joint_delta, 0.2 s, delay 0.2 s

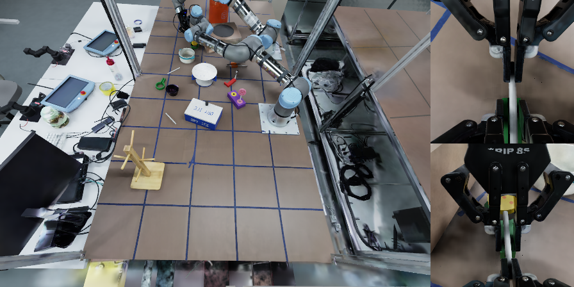R joints 63 -33 49 -62 -65 -158, 675 -445 40, -38 66 -65, 87 49 0, 7. L joints -131 -168 -17 -63 83 18, 652 -405 31, 20 -34 -92, -86 -51 0, 20. Camera 467 1124 1014, -4 -47 -88, -100 -2 5

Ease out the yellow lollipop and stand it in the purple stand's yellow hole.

R500500500500500500493 L500498498504500500515
